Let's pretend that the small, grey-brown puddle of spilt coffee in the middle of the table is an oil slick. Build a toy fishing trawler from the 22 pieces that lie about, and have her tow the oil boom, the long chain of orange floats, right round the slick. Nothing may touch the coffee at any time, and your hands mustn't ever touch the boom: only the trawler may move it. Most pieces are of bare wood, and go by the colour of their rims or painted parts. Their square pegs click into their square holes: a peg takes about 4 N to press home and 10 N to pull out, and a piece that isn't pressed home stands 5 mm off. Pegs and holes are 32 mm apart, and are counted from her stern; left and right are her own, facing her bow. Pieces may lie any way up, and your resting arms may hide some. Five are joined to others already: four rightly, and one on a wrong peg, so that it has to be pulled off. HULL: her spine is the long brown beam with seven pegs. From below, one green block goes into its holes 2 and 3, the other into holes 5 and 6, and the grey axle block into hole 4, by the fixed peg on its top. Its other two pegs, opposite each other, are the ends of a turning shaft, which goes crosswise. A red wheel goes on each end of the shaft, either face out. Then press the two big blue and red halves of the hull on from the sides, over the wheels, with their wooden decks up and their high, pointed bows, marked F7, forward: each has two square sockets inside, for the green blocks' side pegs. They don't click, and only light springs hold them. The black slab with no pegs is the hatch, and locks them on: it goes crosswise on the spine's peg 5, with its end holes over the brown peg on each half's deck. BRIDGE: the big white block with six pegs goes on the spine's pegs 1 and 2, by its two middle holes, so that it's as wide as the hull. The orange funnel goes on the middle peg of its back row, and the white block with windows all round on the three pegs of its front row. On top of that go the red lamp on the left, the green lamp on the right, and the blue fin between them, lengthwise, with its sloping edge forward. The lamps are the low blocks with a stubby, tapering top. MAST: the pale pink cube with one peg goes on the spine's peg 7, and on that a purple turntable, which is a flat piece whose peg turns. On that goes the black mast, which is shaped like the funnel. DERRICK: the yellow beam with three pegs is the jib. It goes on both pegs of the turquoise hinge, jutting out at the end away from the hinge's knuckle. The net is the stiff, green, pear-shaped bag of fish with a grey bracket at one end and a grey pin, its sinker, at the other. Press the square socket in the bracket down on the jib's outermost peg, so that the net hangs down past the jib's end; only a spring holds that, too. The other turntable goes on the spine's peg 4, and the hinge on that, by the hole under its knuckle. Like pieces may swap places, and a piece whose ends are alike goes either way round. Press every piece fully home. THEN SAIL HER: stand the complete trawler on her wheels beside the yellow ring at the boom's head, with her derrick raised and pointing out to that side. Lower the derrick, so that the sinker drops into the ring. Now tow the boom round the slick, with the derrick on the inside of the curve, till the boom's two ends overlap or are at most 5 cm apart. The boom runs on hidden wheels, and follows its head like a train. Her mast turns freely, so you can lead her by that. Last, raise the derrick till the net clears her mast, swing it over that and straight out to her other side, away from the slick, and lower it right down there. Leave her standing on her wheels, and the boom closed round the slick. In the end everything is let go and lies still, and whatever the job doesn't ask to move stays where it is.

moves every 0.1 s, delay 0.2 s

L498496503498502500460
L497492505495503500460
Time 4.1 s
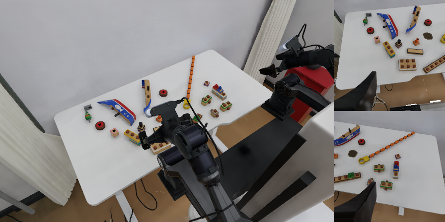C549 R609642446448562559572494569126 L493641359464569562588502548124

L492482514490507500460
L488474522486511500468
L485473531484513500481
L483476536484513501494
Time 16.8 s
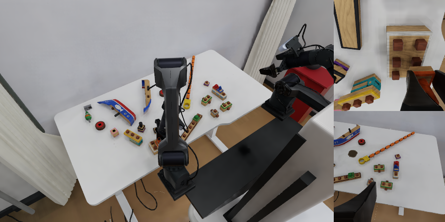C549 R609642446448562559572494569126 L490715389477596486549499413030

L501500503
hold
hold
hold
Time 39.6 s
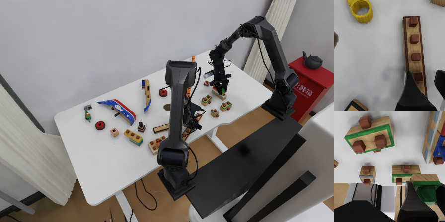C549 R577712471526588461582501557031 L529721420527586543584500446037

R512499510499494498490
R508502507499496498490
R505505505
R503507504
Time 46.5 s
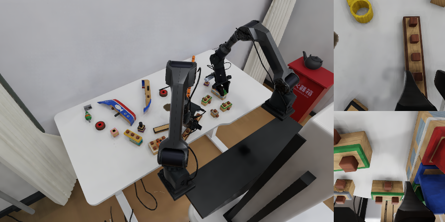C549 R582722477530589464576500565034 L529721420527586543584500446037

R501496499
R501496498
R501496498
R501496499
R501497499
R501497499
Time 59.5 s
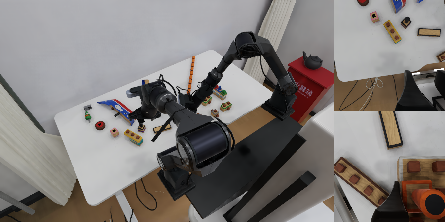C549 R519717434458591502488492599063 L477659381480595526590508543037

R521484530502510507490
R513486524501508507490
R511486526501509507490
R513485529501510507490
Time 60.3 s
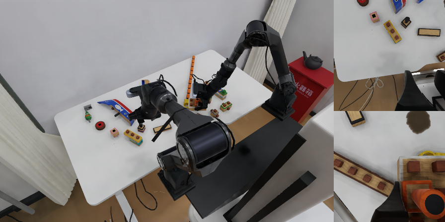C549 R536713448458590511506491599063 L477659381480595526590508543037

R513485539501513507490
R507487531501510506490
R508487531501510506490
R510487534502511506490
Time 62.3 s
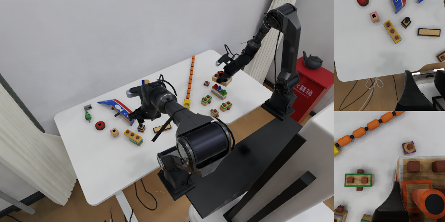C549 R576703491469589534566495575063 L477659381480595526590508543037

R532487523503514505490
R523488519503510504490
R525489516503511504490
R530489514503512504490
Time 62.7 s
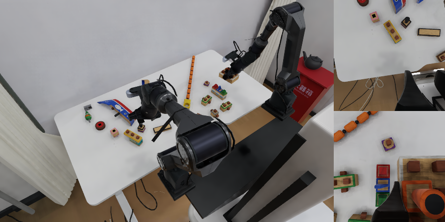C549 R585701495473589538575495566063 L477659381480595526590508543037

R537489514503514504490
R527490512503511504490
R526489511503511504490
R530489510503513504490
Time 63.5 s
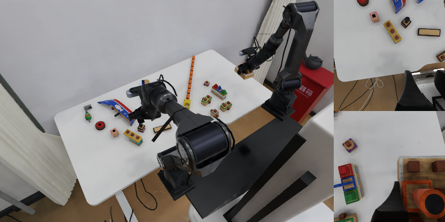C549 R609697500483588544592497540063 L477659381480595526590508543037

R538492501503515503490
R536503502503516506490
R532513503503516508490
R524516504504513508490
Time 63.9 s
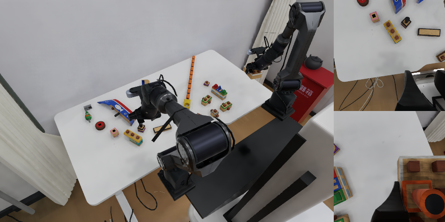C549 R621696499490588546597498525063 L477659381480595526590508543037

R514524506504508506490
R507531509505505504490
R504537510505504503490
R503524511506503502490
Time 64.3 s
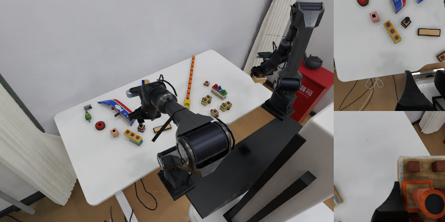C549 R629702497491588546599504513063 L477659381480595526590508543037

R506522511507503499490
R509522511507502497490
R510523510506502496490
R509519510506502497490
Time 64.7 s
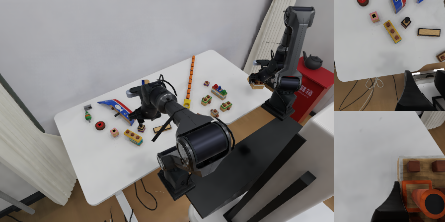C549 R630715496491589545599505510063 L477659381480595526590508543037

R507514511506502497490
R505511512506502498490
R504508512506501499490
R502507511506501500490
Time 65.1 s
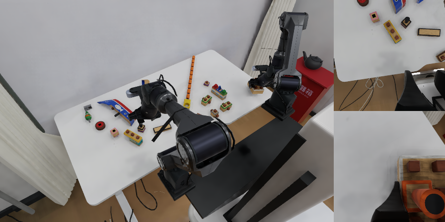C549 R632723495495589546600501509063 L477659381480595526590508543037

R501505512506500500490
R501505511506501500490
R502503511505501500490
R501501511505501500490
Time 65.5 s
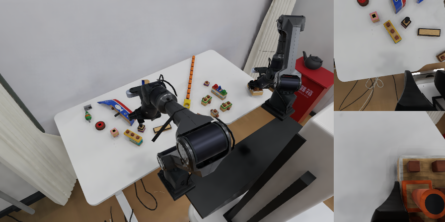C549 R633727495496588547600500509063 L477659381480595526590508543037

R501500511505501500490
R501501511505501500490
R500501511505500500490
R500501510505500500490
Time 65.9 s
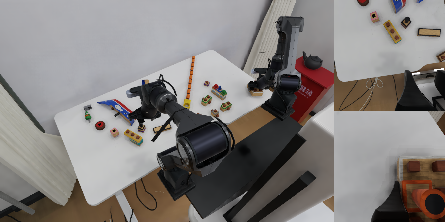C549 R633728496496588547600500509063 L477659381480595526590508543037

R500501509504501500490
R500500509504501501490
R500500508503501501490
R500500508503501501490
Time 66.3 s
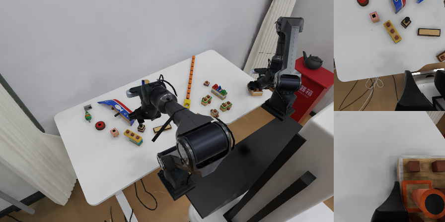C549 R633728496496587548600499509063 L477659381480595526590508543037

R500500506
R500500505
R500500503
hold
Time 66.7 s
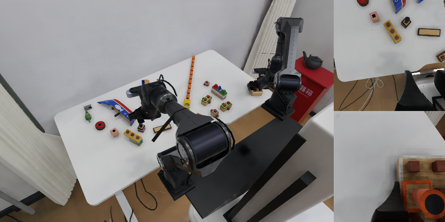C549 R633728497496587550600499508063 L477659381480595526590508543037

hold
hold
R500500500500500500521
R500500500500500500521
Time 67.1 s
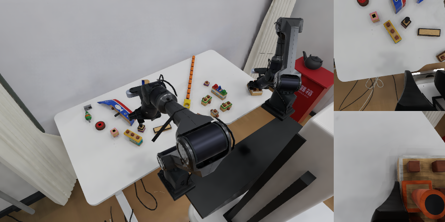C549 R633728498496586550600499508063 L477659381480595526590508543037

R500500500500500500517
hold
hold
hold
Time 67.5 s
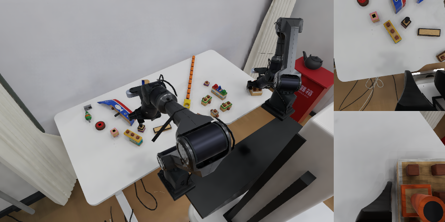C549 R633728499497586551600499508082 L477659381480595526590508543037

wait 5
R500492494
R500485491
R496469490501499503539
R492456492501499506539
R488446496500498508524
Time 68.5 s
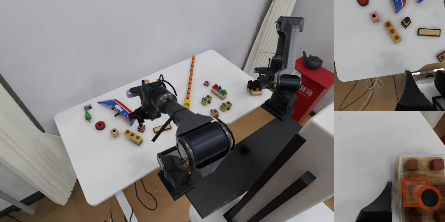C549 R633725497496586551600500508090 L477659381480595526590508543037

R485443499498497509505
R494449499494502504500
R504455497491507499500
R508471500489514497500
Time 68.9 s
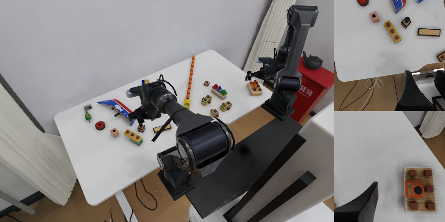C549 R629707497488584553599508510121 L477659381480595526590508543037

R508483506489519497500
R500494511489521499500
R494500512489523502500
R485506511489523504500
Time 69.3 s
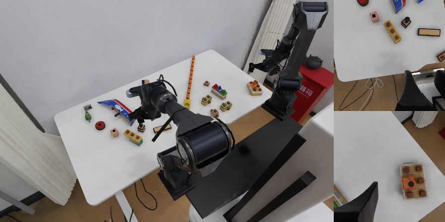C549 R630698497497590543600506495121 L477659381480595526590508543037

R478512508488523506500
R471517503486521507500
R466519500485521508500
R462519497485519508500
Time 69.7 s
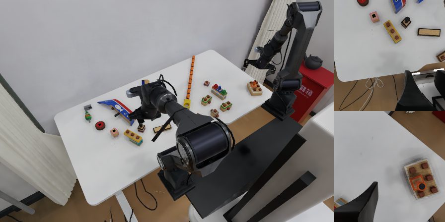C549 R626699500502594534596508474121 L477659381480595526590508543037

R459518494485517508500
R468513495489512506500
R467512493489512506500
R464512491488512507500
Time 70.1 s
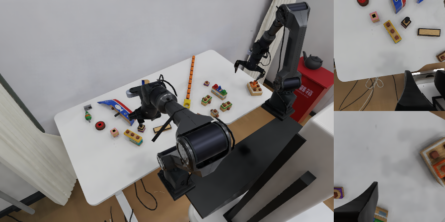C549 R614705499500598519588509453121 L477659381480595526590508543037

R465511491488512506500
R462510488488511506500
R460510487488511507500
R460509486487511507500
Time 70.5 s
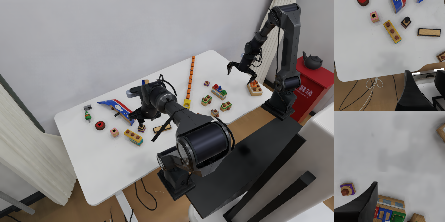C549 R603710497495600508581509442121 L477659381480595526590508543037

R461508486488510507500
R465506486489508506500
R470505488490507505500
R475503490492506504500
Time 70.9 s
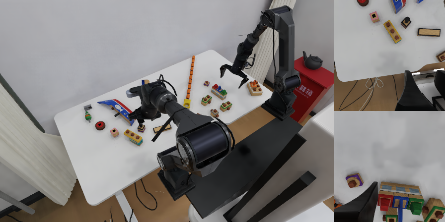C549 R590713492489599496573506432121 L477659381480595526590508543037

R479502491493505503500
R484501493494503503500
R486501494495503502500
R487501495496502502500
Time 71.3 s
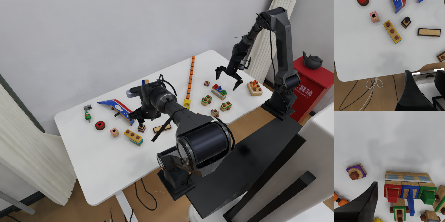C549 R583715489485598490569503427121 L477659381480595526590508543037

R487500495496502502500
R487500494496502502500
R488500494495502502500
R489500495496502502500
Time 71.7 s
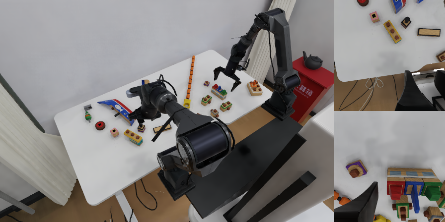C549 R580715488483598488567502426121 L477659381480595526590508543037

R491500496496502502500
R493499497497501501500
R495499498
R496499498
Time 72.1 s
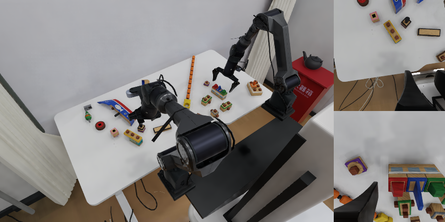C549 R578715487482597486566501425121 L477659381480595526590508543037

R496499498
R496499498
R497499498
hold
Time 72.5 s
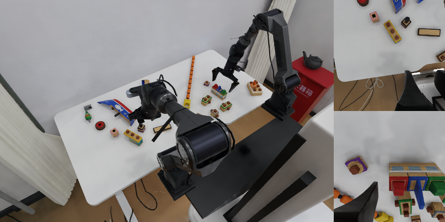C549 R578715487482597485565501424121 L477659381480595526590508543037

hold
hold
hold
R499507498
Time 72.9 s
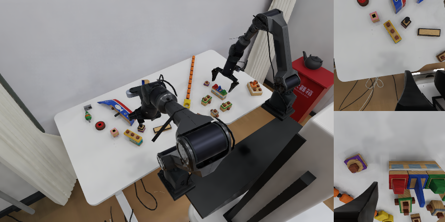C549 R577715487481597484565500424121 L477659381480595526590508543037

R497514496
R496519496500501501500
R496519498
R497517501
R498514501
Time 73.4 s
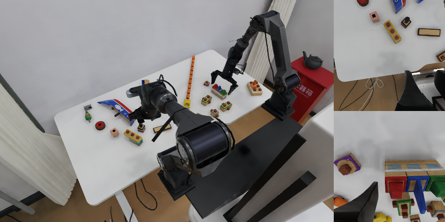C549 R576719484481596481565497424121 L477659381480595526590508543037

R498511501
R498510502
R499509503
R499509503
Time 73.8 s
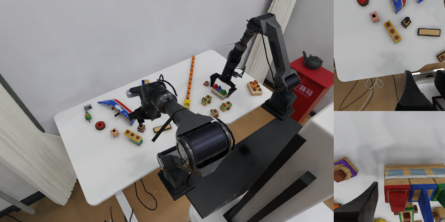C549 R575724483481596481564498423121 L477659381480595526590508543037

R498509503
R499506504
R500503504
R500501505
